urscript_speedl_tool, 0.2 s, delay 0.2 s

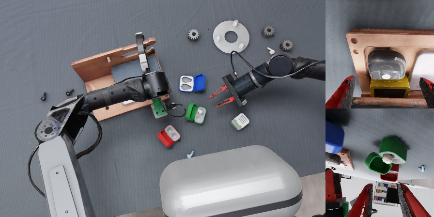R 171 938 263, -70 65 -30, 51 17 -84, 26. L -38 954 306, -9 96 25, -95 0 -32, 68. Camera 1024, 0 97 25, 100 0 0

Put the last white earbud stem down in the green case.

speedl(in_tool([0.223, 0.009, -0.082, -0.01, 0.78, -1.22]), a=5) # right
rq_move(189) # right
speedl(in_tool([0.000, 0.000, 0.000, 0.00, 0.00, 0.00]), a=5) # left
rq_move(80) # left
